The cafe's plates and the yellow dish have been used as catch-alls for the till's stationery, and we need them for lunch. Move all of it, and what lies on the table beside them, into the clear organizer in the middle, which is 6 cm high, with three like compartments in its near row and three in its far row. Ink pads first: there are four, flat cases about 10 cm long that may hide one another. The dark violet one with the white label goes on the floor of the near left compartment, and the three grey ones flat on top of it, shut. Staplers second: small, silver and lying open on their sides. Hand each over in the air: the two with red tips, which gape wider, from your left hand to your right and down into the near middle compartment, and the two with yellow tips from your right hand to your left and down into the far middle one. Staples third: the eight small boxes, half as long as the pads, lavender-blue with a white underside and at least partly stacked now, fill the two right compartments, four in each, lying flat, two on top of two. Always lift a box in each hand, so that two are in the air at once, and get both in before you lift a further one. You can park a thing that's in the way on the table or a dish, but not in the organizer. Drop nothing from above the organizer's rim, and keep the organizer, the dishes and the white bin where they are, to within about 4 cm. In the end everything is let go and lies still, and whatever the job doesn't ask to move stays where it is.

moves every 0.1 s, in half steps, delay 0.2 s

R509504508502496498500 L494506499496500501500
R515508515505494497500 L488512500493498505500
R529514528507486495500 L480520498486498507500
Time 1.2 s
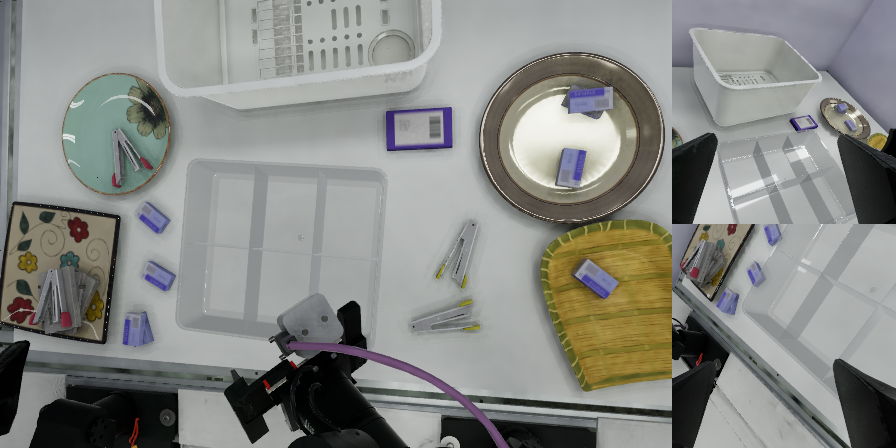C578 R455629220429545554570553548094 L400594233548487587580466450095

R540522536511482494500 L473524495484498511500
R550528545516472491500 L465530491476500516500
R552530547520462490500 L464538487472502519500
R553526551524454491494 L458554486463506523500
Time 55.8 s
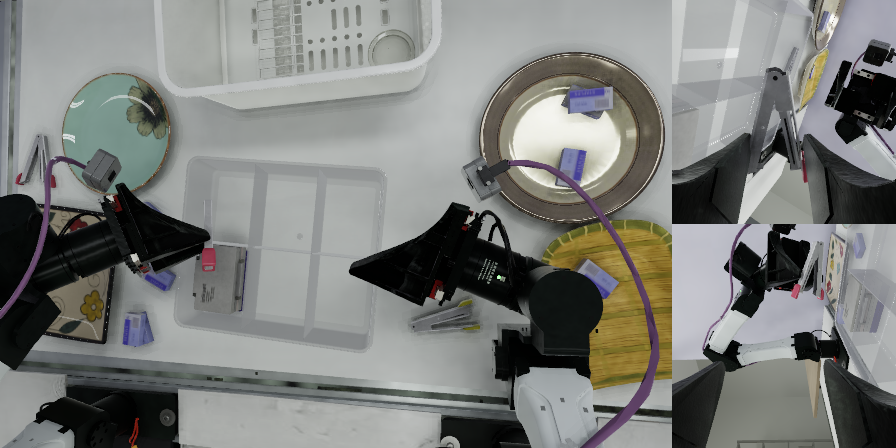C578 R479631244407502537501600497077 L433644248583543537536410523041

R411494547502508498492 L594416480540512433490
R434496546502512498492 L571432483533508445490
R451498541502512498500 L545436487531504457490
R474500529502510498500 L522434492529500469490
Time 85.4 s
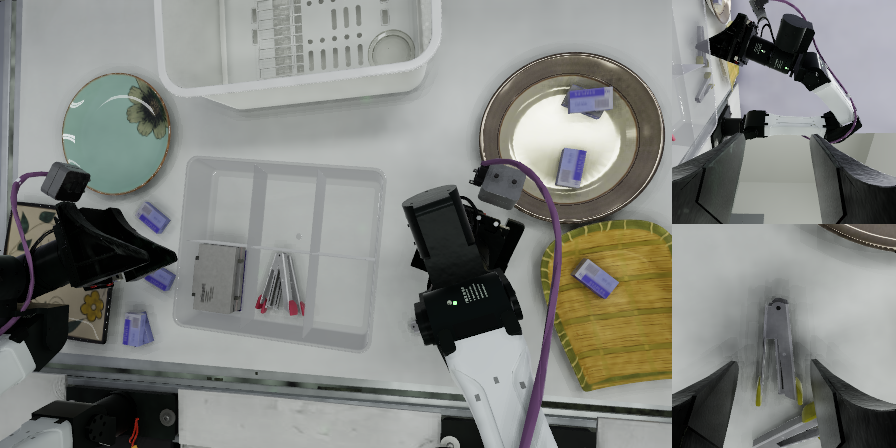C578 R510674245515594532593498464057 L421631245594500535499400502051

R501510494498502500460
R500504498500502500462
R500500500500500500489
R500500500500500500491
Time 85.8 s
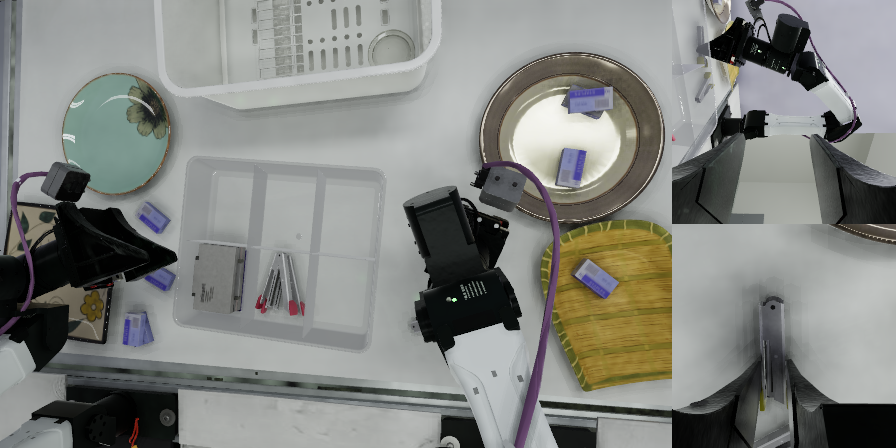C578 R510676244515594530593497463017 L421631245594500535499400502051

R500500500500500500492
R500500500500500500492
R500482500
R500466500
R490428500502498509490
R479392502505496517490
R447370508512494541490
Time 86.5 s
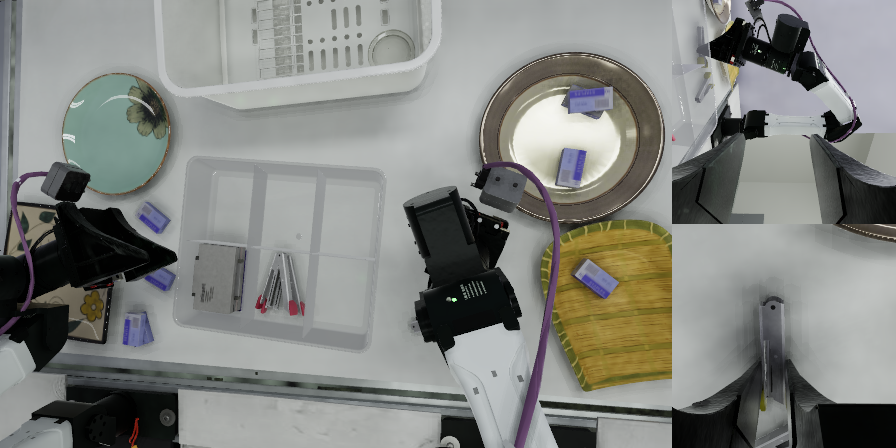C578 R510676243515595529593496462017 L421631245594500535499400502051

R423368507517490558490
R403396495514484572490
R392414489513482580490
R385422493514480584490
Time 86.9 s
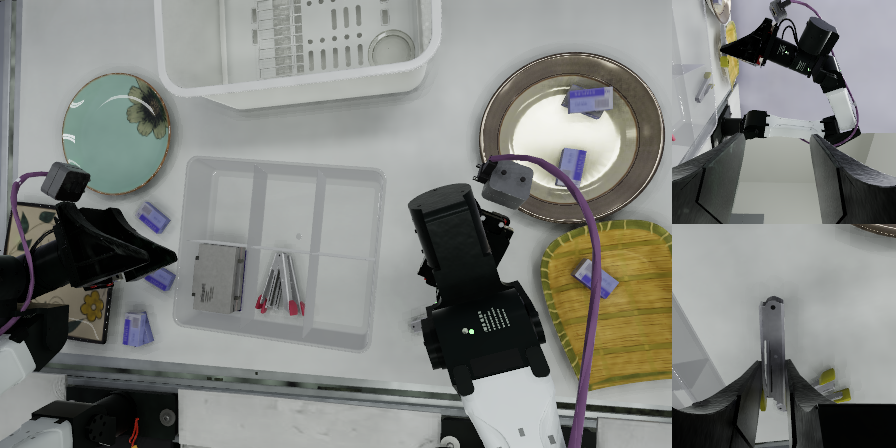C578 R504660245498593536592515464017 L421631245594500535499400502051

R380422498519480589490
R377418502522480592490
R374410506524480595490
R374400509528480595490 L509500504502496500500
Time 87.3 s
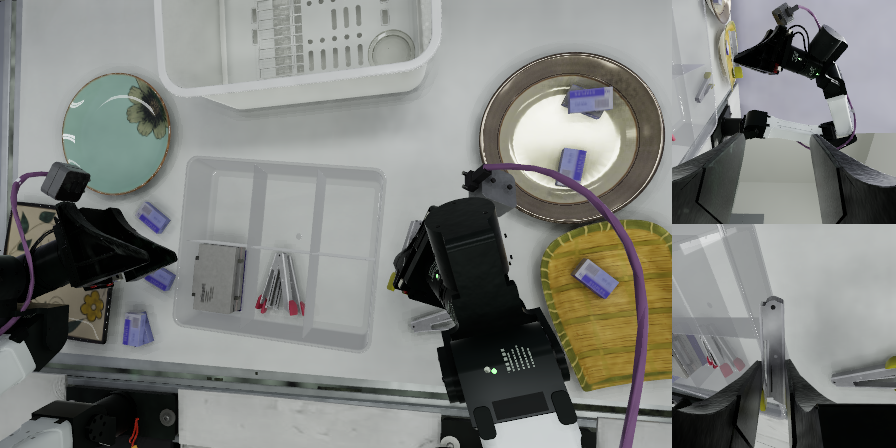C578 R491653243464585538582548470017 L421631245594500535499400502051

R373392511532480596490 L519500506500492500500
R375388512534478596490 L540500514500486500500
R372380507536476597490 L557498520500480500500
R380384509537478591490 L567498530500472500500
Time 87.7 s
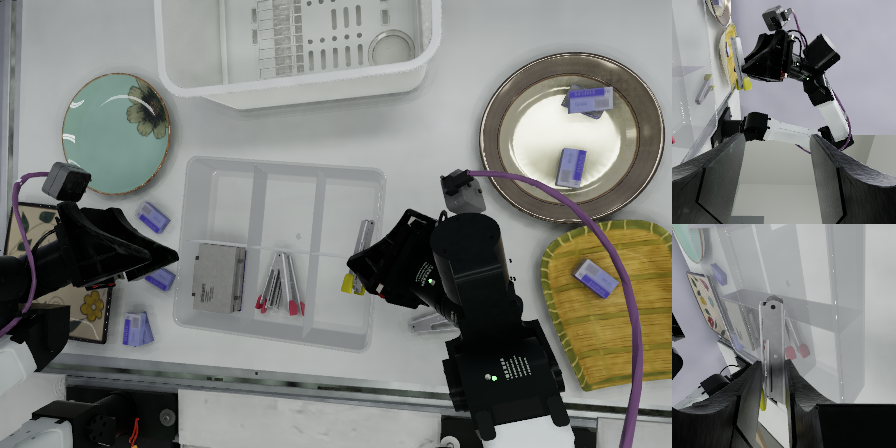C578 R477648244434562542558578475017 L422631245593500536499400502051

R393396507536480585490 L568500538500466500500
R415406506535484572490 L557500542500464500495
R432410503533486560490 L546502544500466500495
R451412500533490547490 L531502541500470500500
